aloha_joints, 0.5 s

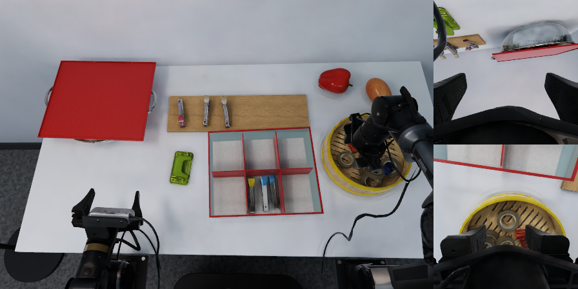R joints 2 95 -63 0 62 82, 299 -291 98, -1 -1 -100, 98 18 -2, 62. L joints -1 -1 1 3 25 2, 173 299 145, 93 3 -37, 2 99 12, 100. Camera 10 15 854, 38 6 -92, 2 -100 -5
[-0.026, -0.017, 0.012, 0.060, 0.443, 0.031, 1.00, 0.032, 1.665, -1.099, -0.008, 1.089, 1.424, 0.62]

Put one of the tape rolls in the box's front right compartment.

[-0.026, -0.017, 0.012, 0.060, 0.443, 0.031, 1.00, 0.026, 1.764, -0.969, -0.009, 0.856, 1.418, 0.63]
